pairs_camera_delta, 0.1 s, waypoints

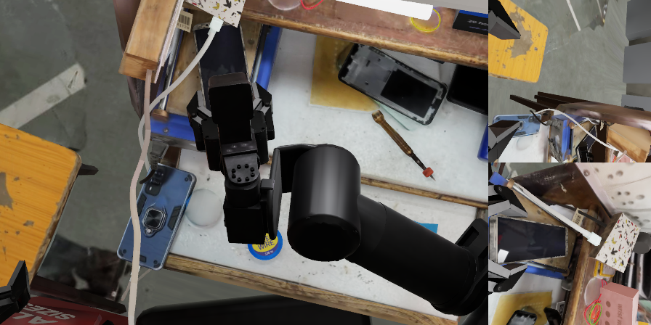R -22 -92 841, -12 -66 74, 99 -15 3, 70. L -324 111 758, 13 -67 73, 99 14 -4, 107. Camera 995, 0 -18 -98

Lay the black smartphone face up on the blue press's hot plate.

R: position x=-2 y=-7 z=+7 rotation rx=+0.3 ry=-0.2 rz=-0.9 grip=-41
